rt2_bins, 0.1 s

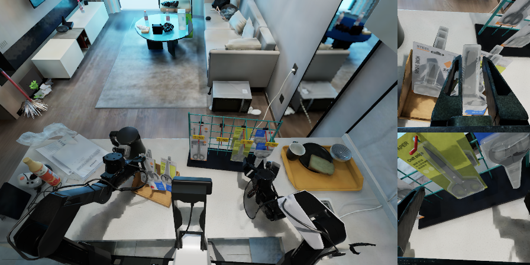R 394 -255 274, 92 -3 -39, -23 -85 -47, 100. L 384 244 303, 84 -27 -48, -13 -94 30, 19. Camera -43 -19 1051, 62 2 -79, 6 -100 1

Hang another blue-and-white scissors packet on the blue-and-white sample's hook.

0 127 134 128 140 128 124 1 128 121 129 115 132 134 255
